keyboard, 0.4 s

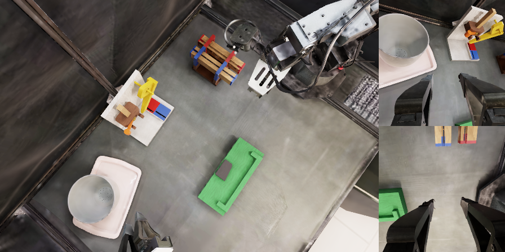R 189 599 227, -2 100 1, 61 0 79, 35. L -126 567 -115, -38 56 73, 61 -44 66, 36. Camera 766, 0 98 18, 100 0 0

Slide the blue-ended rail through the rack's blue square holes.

esc
